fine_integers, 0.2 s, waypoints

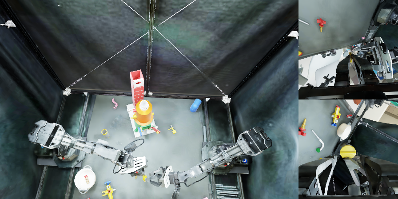R -145 -29 234, -10 89 -44, -49 34 80, 45. L -134 1 230, -21 -56 -80, 23 -83 52, 3. Camera -207 7 1226, 44 -2 -90, 4 -100 4
-14509,-2916,23443,-7203,24113,15470,4499,-13360,85,22969,25320,2164,-3574,330

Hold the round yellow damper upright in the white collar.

-14587,-4199,24523,-7213,24065,15686,4632,-13376,72,22983,25326,2190,-3583,0
